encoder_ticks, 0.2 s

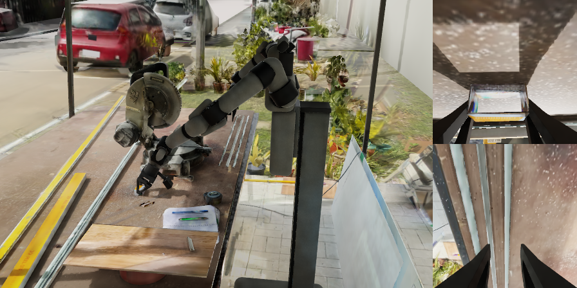R joints -70 78 -98 -64 -4 -19 -42, 271 -585 129, 0 -14 -99, 100 -1 1, 29. L joints -55 18 -79 -53 -77 -18 -28, 574 132 21, 50 3 -86, -4 100 0, 48. Camera 12 1789 853, 13 -93 -34, -99 -14 0
1252,2940,933,1317,2006,1827,1570,29,1418,2250,1147,1450,1173,1847,1729,48

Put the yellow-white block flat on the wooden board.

1252,2940,933,1317,2006,1827,1570,30,1411,2261,1143,1434,1180,1847,1722,6
